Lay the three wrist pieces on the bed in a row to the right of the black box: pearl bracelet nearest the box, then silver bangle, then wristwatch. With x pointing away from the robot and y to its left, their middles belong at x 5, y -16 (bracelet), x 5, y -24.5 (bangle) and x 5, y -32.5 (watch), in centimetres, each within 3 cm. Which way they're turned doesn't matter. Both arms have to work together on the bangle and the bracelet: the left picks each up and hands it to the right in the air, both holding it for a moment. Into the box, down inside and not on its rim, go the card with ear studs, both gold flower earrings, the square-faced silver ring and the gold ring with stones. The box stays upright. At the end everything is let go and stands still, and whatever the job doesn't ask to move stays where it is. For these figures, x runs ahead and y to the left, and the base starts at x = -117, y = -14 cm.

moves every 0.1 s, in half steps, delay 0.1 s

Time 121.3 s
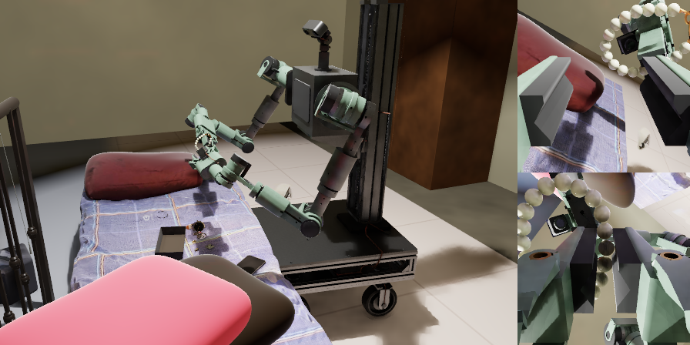C520 R448625681518523404572563529009e483657790 L444632671470507595581450530042e536660578 E500547

L562652551438534482500e431472487
L566688517420534480500e420464484
L554704459406528479500e411454484
L532692394397518483500e411448486
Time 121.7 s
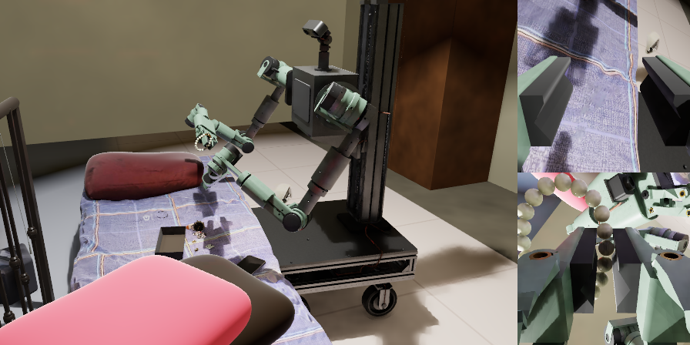C520 R448625681518523404572563529009e483657790 L456666675494555584581454536042e524654576 E500547

L503654343398506489500e417446487
L480606317402496496500e426446490
L466558322416492501500e440452495
L465520355436490504500e454462496
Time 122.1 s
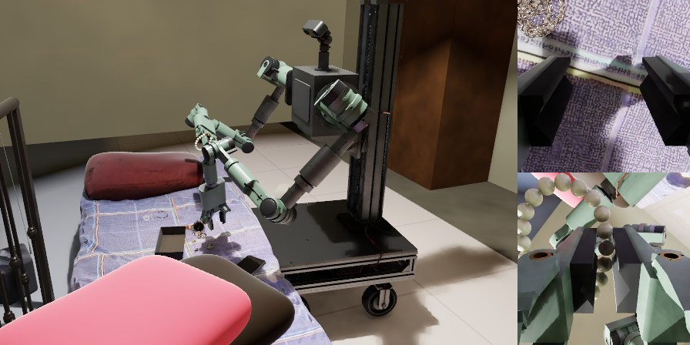C520 R448625681518523404572563529009e483657790 L456697637502599517578488561042e507643573 E500547

L477502411462492504500e474476496
L489498467487498503500e492492498
L497500495
hold
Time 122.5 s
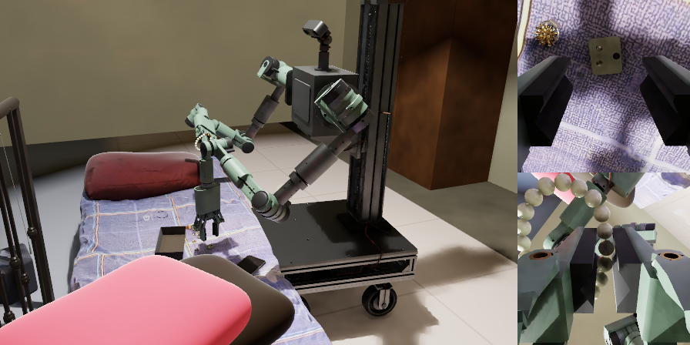C520 R448625681518523404572563529009e482657789 L452697626500600500576500565042e502638573 E500547

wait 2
R499506496502500502500e498500498
R493522484505498507500e494498490
R486544470511498515500e488496479
R481564457518496520500e482492469
